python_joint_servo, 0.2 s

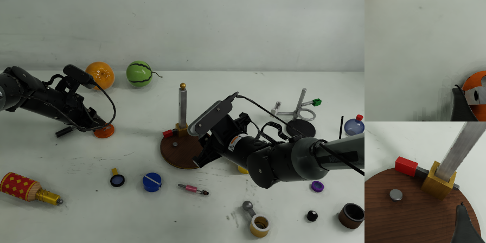R joints 27 128 -71 1 -27 -25, 509 -34 53, 80 40 -44, 57 -74 36, 25. L joints 3 134 -103 -43 41 72, 566 224 32, 47 -42 -78, -66 -75 1, 32. Camera 18 28 527, 74 -2 -67, -1 -100 1
right.servo_j([0.473, 2.238, -1.233, 0.021, -0.465, -0.433])
right.gripper.move(0.025)
left.servo_j([0.051, 2.343, -1.805, -0.756, 0.712, 1.251])
left.gripper.move(0.032)

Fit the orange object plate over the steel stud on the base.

left.servo_j([0.049, 2.353, -1.817, -0.766, 0.709, 1.252])
